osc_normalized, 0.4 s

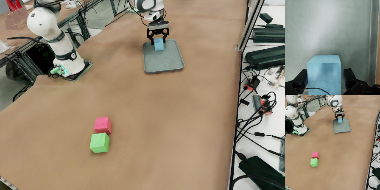R 464 389 43, 0 -1 -100, -89 -46 1, 64. Camera 838 -534 642, -35 56 -75, 90 41 -12

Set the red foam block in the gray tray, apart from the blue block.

[-0.009, -0.042, 0.302, 0.000, -0.004, 0.001, -1.00]
